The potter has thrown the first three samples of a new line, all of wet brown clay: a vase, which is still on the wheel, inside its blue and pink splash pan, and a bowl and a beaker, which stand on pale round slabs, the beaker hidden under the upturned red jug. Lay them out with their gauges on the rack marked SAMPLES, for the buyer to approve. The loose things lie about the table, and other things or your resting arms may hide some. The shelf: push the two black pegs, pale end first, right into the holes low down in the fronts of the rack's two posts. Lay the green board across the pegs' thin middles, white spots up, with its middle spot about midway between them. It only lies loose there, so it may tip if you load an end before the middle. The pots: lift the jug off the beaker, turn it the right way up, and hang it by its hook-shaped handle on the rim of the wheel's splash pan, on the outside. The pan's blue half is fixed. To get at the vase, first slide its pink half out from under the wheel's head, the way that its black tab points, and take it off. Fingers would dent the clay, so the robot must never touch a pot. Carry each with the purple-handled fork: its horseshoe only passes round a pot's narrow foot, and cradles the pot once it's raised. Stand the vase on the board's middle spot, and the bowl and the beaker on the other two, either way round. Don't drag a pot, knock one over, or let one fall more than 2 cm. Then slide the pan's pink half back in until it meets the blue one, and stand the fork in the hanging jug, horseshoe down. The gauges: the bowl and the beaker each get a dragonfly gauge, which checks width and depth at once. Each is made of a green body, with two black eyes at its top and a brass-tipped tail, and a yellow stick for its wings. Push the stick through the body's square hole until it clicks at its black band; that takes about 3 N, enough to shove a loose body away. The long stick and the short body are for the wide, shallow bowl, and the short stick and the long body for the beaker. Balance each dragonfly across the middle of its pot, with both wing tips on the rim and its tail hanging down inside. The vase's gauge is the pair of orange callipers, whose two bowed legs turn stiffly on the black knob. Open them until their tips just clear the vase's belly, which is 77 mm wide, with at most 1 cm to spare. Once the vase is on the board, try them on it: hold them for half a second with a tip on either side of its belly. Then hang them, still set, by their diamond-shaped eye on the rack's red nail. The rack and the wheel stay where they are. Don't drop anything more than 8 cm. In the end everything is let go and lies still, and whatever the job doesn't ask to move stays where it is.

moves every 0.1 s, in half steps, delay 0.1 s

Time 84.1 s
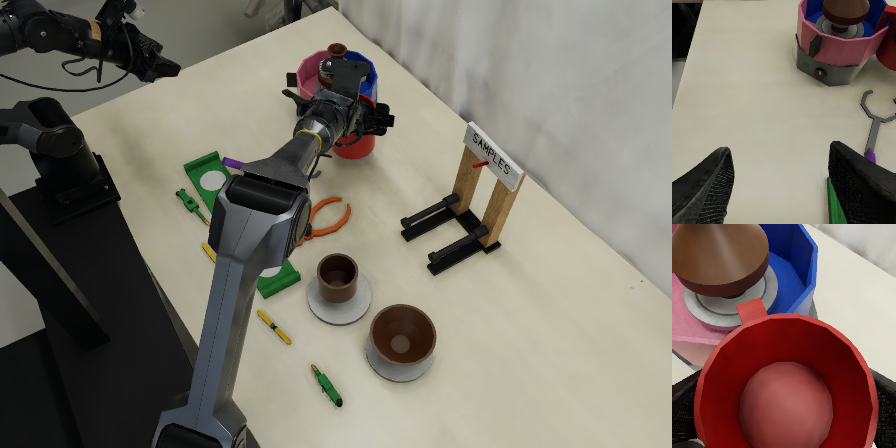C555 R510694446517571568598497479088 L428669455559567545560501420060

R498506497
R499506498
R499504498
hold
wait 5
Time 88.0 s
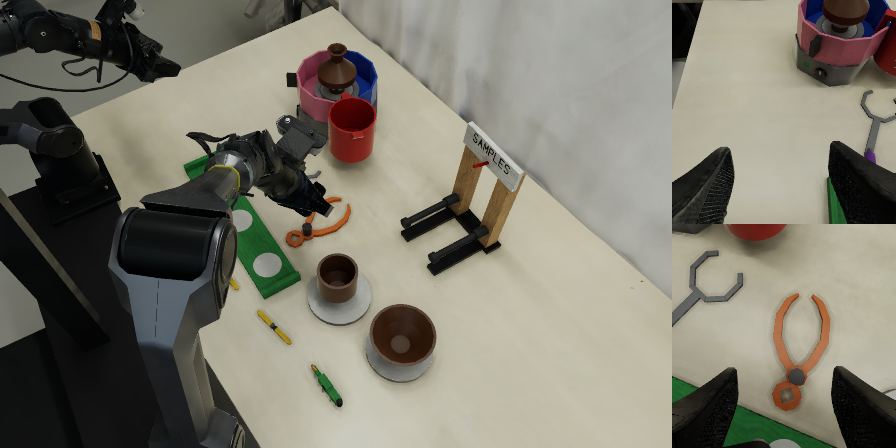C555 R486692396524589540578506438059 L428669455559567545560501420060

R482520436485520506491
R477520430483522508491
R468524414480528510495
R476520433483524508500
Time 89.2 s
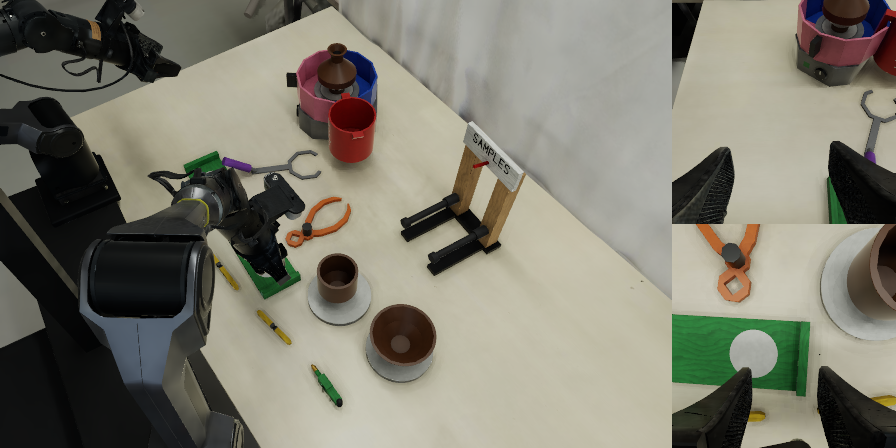C555 R475700372520596519557504418041 L428669455559567545560501420060

R506526478490508500500
R507528480490508500500
R507530482490506500500
R505530484490506500500
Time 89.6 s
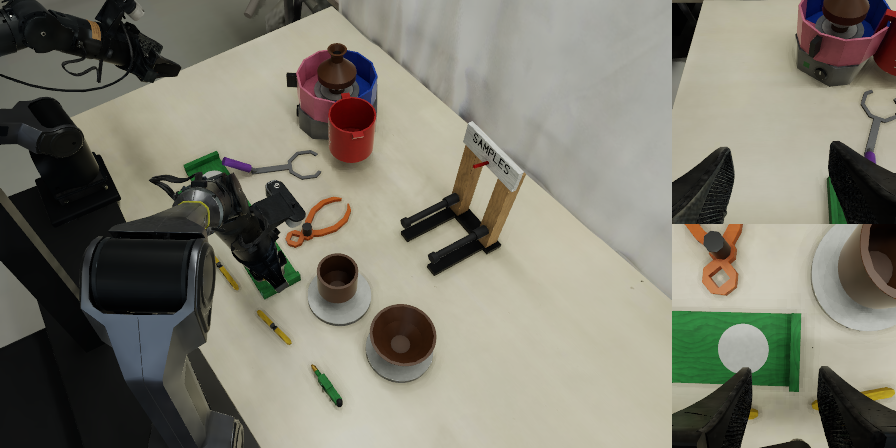C555 R475702370520597516554503416041 L428669455559567545560501420060

R506524485492506499500
R508518487493504500500
R508514487494504499500
R508512487493502498500
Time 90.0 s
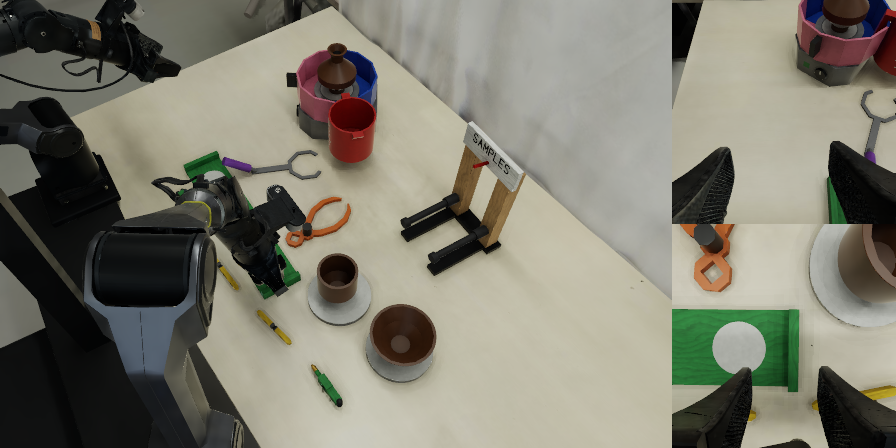C555 R475704369519597515553502415041 L428669455559567545560501420060

R508512487493502498500
R508510487493502498500
R508510487493502498500
R508510487493502498500
R507510490493502498500
R507510490493502498500
R507510490493502498500
R507508490494502499500
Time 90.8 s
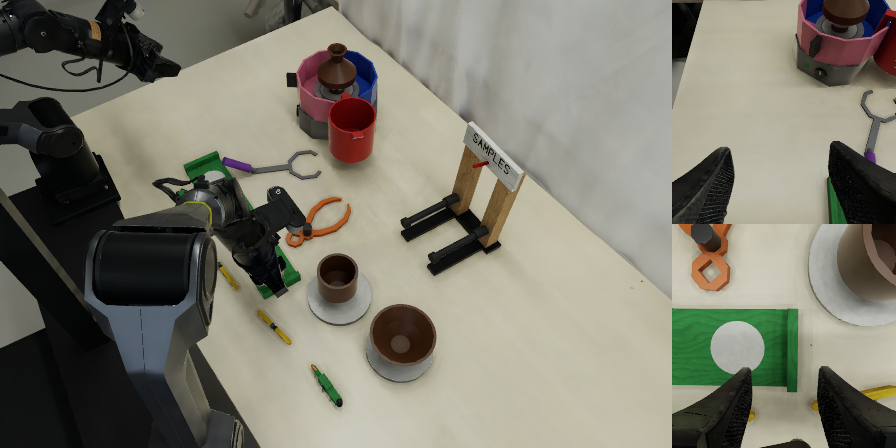C555 R475705369519597514553502415041 L428669455559567545560501420060

R507508490494502499500
R507506490494502499500
R507506490494502499500
R506506491494502499500
R506506491
R506506491494502499500
R506506491494502499500
R506506491
R504506492
R504504495
R502502496
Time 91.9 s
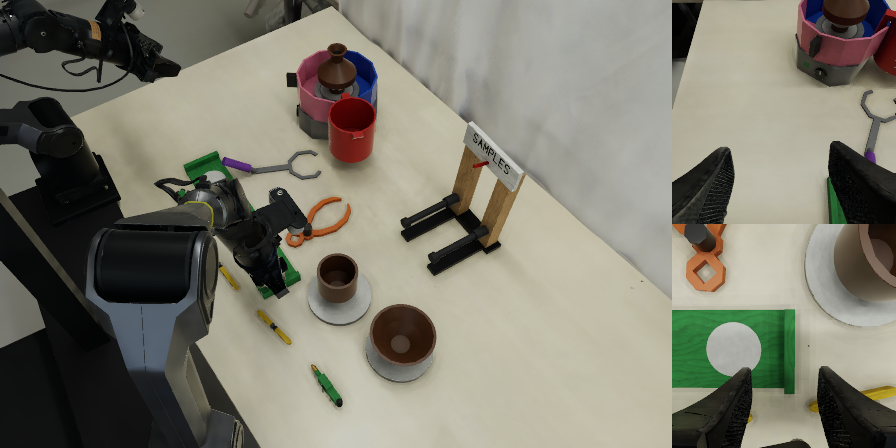C555 R475705369519597513552501415041 L428669455559567545560501420060

R502502496
R502502496
R502502496
R502502496
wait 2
R506522498
R510538500498500497500
R508538501
R507532510
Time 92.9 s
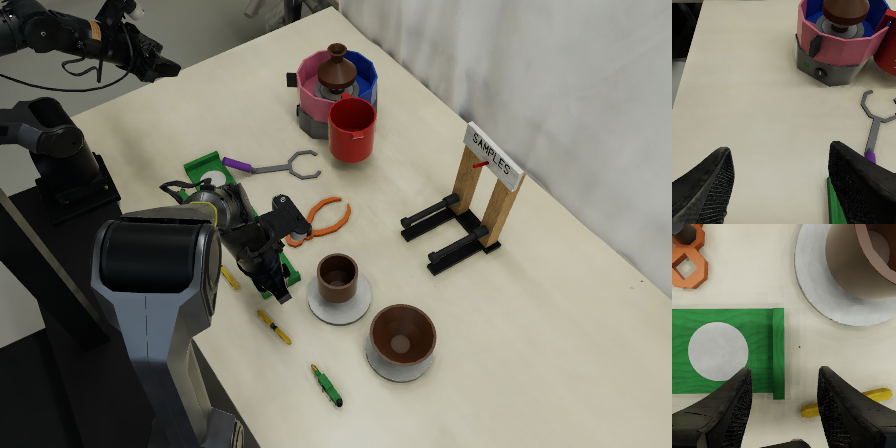C555 R476709367520597509552497414041 L428669455559567545560501420060

R507528512
R507526512
R506524511
R504520509506498501500
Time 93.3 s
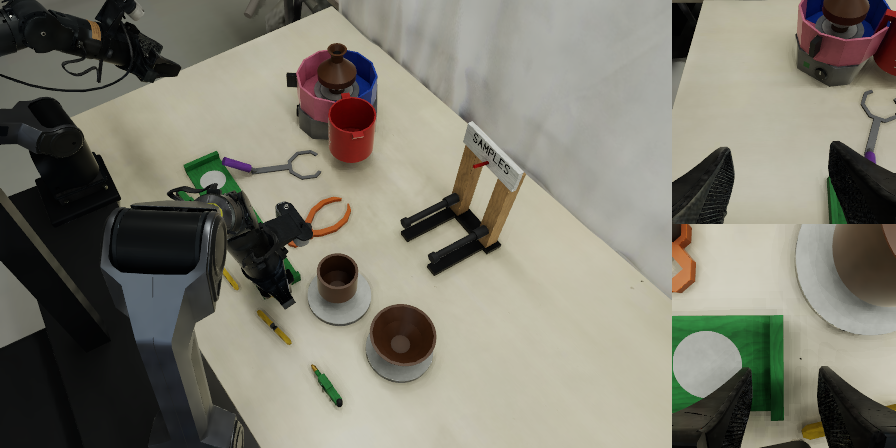C555 R477714368521597509552497414041 L428669455559567545560501420060

R503516510
R502514509
R502514509
R503514508
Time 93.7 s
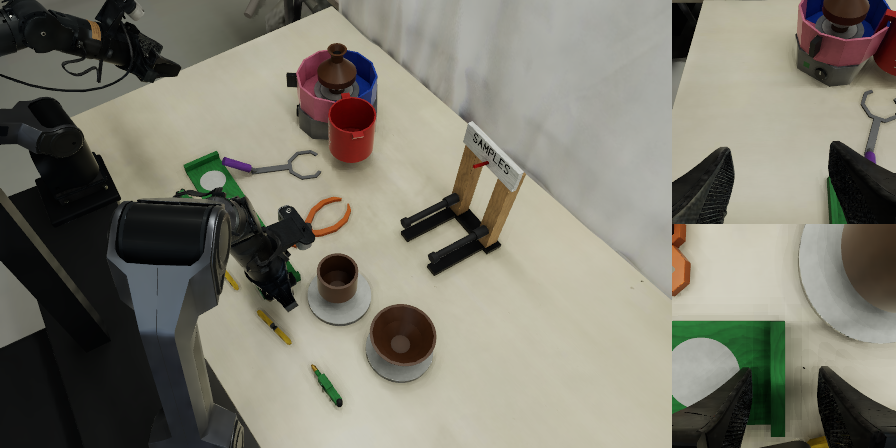C555 R478717368521597510552498415041 L428669455559567545560501420060

R503510508
R502506506
R499502506
R499500506
